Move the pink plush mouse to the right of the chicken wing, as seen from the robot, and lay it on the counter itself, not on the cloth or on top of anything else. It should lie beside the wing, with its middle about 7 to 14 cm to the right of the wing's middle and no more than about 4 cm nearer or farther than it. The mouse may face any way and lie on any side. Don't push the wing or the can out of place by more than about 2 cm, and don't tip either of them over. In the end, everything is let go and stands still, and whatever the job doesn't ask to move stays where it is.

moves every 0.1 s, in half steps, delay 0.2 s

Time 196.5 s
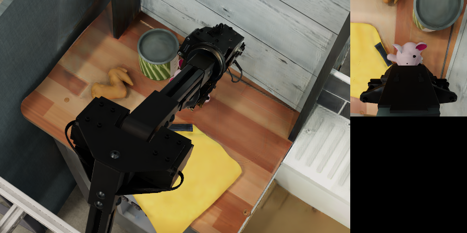C566 R507696350484599506459499409025

R481536506502492502500
R496524500
R500510500
hold
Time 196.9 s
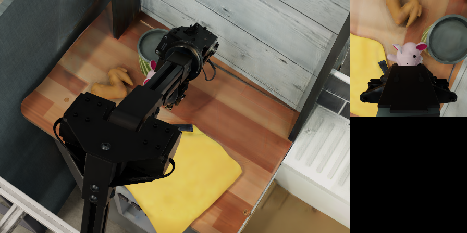C566 R501700351482598506467499406025

hold
R504512502
R506524499
R508528497
R507524493
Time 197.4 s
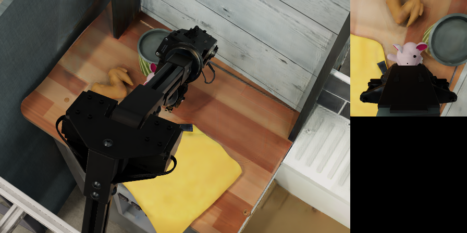C566 R502702351482598506468500405025

R506514495
R504506498
R504502500
R504502500
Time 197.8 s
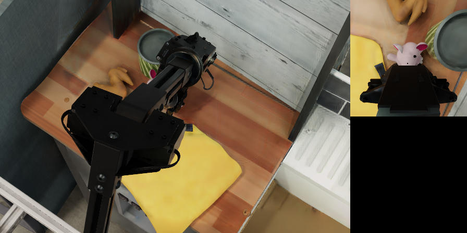C566 R501705351482598506468500405025

R504500500
R504500500
hold
R502500500500502500516
R502500500500502500516
R502500500500502500512
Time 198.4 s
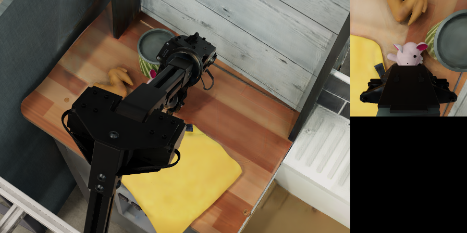C566 R501705351482598506469500405029

hold
hold
hold
hold
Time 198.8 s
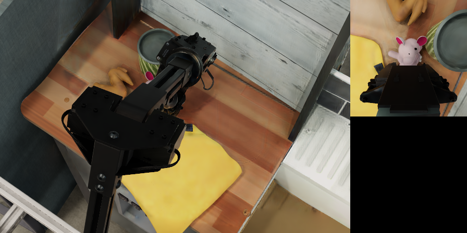C566 R501705351482598506469500405040

R504462504
R509424509
R502398498
R501374494
R493394471
R487416455
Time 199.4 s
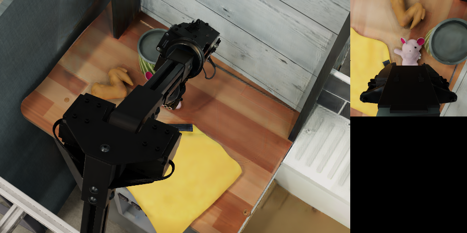C566 R501691349479598503468496405040

R493452469
R498480484
R501492494
R501496494
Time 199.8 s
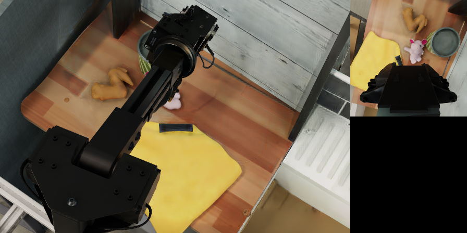C566 R499680346481598507469501405040

R501498494
R501498494
R502498496
hold
hold
